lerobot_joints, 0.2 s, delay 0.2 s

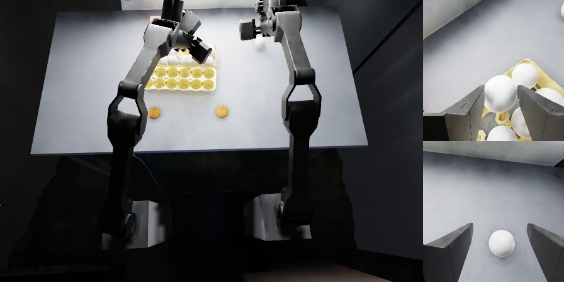R joints 1 144 134 -40 -4 -5, 636 -226 93, 63 7 -78, 12 -99 0, 59. L joints -18 145 134 -39 12 22, 596 12 90, 53 -40 -75, -68 -73 -8, 31. Camera -10 -16 841, 30 -2 -95, -5 -100 0
{"right_j1.pos": 1.0, "right_j2.pos": 144.2, "right_j3.pos": 133.8, "right_j4.pos": -40.4, "right_j5.pos": -3.5, "right_j6.pos": -4.5, "right_grip.pos": 68, "left_j1.pos": -18.5, "left_j2.pos": 145.5, "left_j3.pos": 134.1, "left_j4.pos": -38.6, "left_j5.pos": 12.3, "left_j6.pos": 21.8, "left_grip.pos": 36}

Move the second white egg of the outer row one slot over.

{"right_j1.pos": 1.0, "right_j2.pos": 144.2, "right_j3.pos": 133.8, "right_j4.pos": -40.4, "right_j5.pos": -3.5, "right_j6.pos": -4.5, "right_grip.pos": 68, "left_j1.pos": -19.3, "left_j2.pos": 147.7, "left_j3.pos": 134.0, "left_j4.pos": -36.8, "left_j5.pos": 11.9, "left_j6.pos": 21.2, "left_grip.pos": 30}
